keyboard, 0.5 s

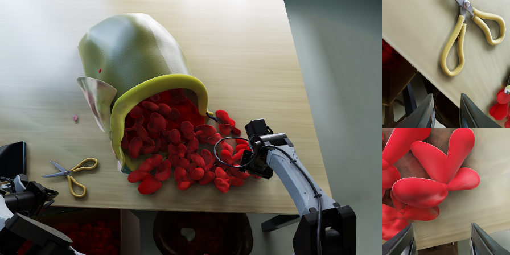R 221 813 274, 3 100 5, 95 -2 -30, 52. L -457 816 181, 26 90 34, 53 -43 73, 27. Camera 916, 1 88 48, 100 -1 0

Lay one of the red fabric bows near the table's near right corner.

R> d24 f18 w40 k2 e10 j1
